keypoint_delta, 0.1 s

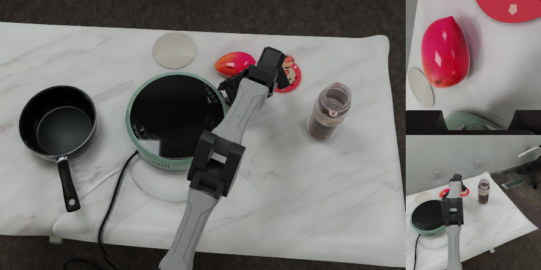R 49 1213 647, -30 83 47, 44 56 -71, 25. Camera 1257, 0 92 40, 100 0 0

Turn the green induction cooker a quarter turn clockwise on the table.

R498474502507506490485480527
